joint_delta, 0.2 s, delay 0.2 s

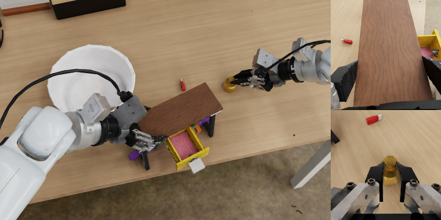R joints 25 47 -83 51 75 -1 -51, 696 -246 45, 39 66 -64, 86 -51 0, 16. L joints -29 -46 68 -85 -67 25 38, 574 -1 145, 19 -74 -64, -97 -25 0, 82. Camera 181 80 1010, 44 -11 -89, -24 -97 0

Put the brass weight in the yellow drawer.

R554468496562489444493484 L499500500500500501500459
